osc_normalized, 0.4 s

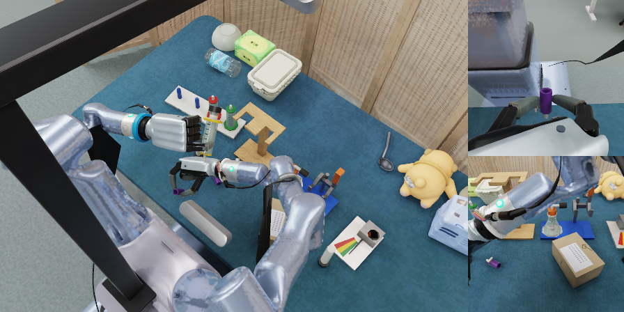R 175 161 117, -80 -2 -60, 0 100 -4, 15, tips 3 79 130, 5 119 136, -7 87 84, -25 86 81, -44 91 80. L 270 129 298, 70 -47 -53, -10 -80 58, 30, tips -1 68 136, 1 121 144, 11 83 87, 29 84 82, 48 90 80. Camera -112 -302 1196, 38 34 -86, 67 -74 0

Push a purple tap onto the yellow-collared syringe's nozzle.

[0.026, -0.127, 0.172, -0.089, 0.416, -0.133, 1.00, 0.000, 0.000, 0.000, 0.000, 0.000, 0.000, 0.000, 0.000, 0.000, 0.000, 0.000, 0.000, 0.000, 0.000, 0.000, 0.000, 0.000, 0.000, 0.000, 0.000, 0.000, 1.00, 0.000, 0.000, 0.000, 0.000, 0.000, 0.000, 0.000, 0.000, 0.000, 0.000, 0.000, 0.000, 0.000, 0.000, 0.000]
